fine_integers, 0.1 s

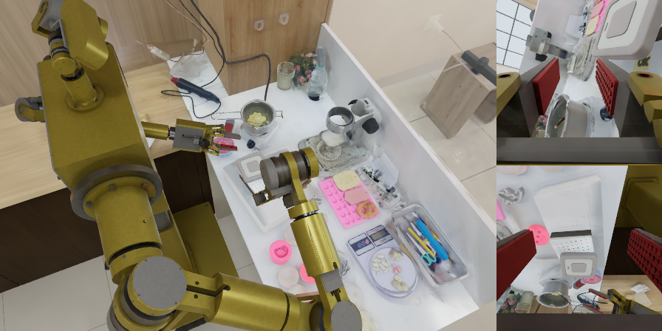R 371 -168 218, 0 31 -95, -100 0 0, 82. L 344 93 163, 90 -32 -30, -39 -31 -87, 36. Camera 103 -609 1178, 21 50 -84, 92 -38 0
37078,-16776,21833,-20441,20531,3311,8237,34417,9323,16273,-16347,14961,-15086,3579

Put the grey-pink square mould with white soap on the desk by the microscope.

37078,-16775,21833,-20442,20529,3299,8260,32040,8529,16520,-15414,15603,-14765,3784
